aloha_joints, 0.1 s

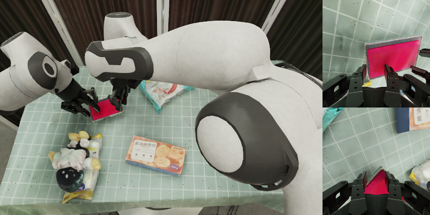R joints 15 48 26 -84 -5 116 102, 516 172 74, -32 9 -94, -89 32 33, 34. L joints 43 20 -32 -132 -15 137 -41, 478 278 78, -12 -37 -92, 35 -88 32, 34. Camera 133 -2 756, 48 3 -88, 6 -100 0
[0.751, 0.342, -0.559, -2.310, -0.254, 2.386, -0.716, 0.40, 0.255, 0.835, 0.454, -1.467, -0.081, 2.029, 1.774, 0.40]

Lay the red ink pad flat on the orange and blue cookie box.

[0.762, 0.333, -0.579, -2.310, -0.293, 2.354, -0.707, 0.40, 0.246, 0.816, 0.475, -1.502, -0.050, 2.048, 1.785, 0.40]
